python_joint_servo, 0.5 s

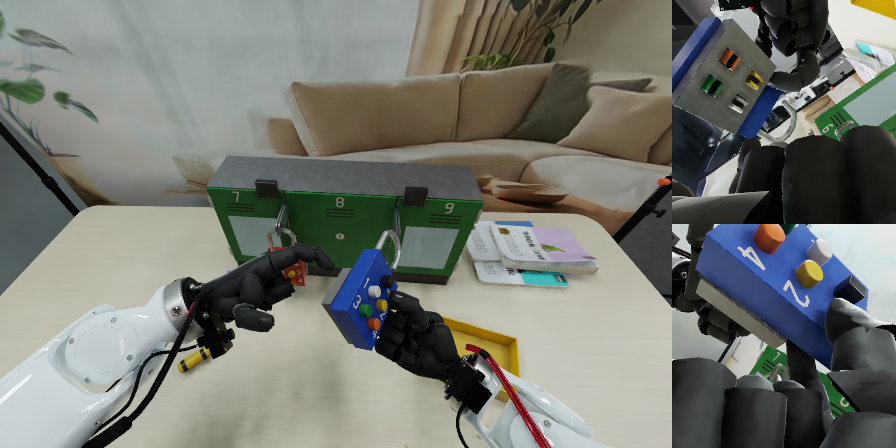R joints -90 -39 47 -106 96 -8 21, 376 -70 270, 42 35 84, -36 -78 51, 21, tips -3 -137 189, -3 -165 188, -20 -127 109, -5 -129 101, 11 -124 92. L joints 83 -50 -62 -102 -12 -29 -24, 354 28 276, -48 -87 12, 85 -50 -16, 93, tips -62 75 188, -55 183 194, -34 122 110, -15 126 105, -3 128 97. Camera 161 -12 613, 71 1 -70, 0 -100 -1
right.servo_j([-1.574, -0.682, 0.816, -1.856, 1.668, -0.138, 0.362])
right.gripper.move(0.021)
right.move_thumb(-0.003, -0.137, 0.189)
right.move_index(-0.003, -0.165, 0.188)
right.move_middle(-0.020, -0.127, 0.109)
right.move_ring(-0.005, -0.129, 0.101)
right.move_little(0.011, -0.124, 0.092)
left.servo_j([1.441, -0.878, -1.084, -1.773, -0.212, -0.501, -0.425])
left.gripper.move(0.093)
left.move_thumb(-0.062, 0.075, 0.188)
left.move_index(-0.055, 0.183, 0.194)
left.move_middle(-0.034, 0.122, 0.110)
left.move_ring(-0.015, 0.126, 0.105)
left.move_little(-0.003, 0.128, 0.097)

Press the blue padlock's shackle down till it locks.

right.servo_j([-1.510, -0.554, 0.822, -1.945, 1.598, -0.033, 0.168])
right.gripper.move(0.000)
right.move_thumb(-0.004, -0.138, 0.189)
right.move_index(-0.004, -0.166, 0.188)
left.servo_j([1.222, -0.846, -1.052, -1.805, -0.015, -0.352, -0.539])
left.gripper.move(0.095)
left.move_thumb(-0.062, 0.076, 0.188)
left.move_index(-0.054, 0.183, 0.194)
left.move_ring(-0.015, 0.126, 0.104)
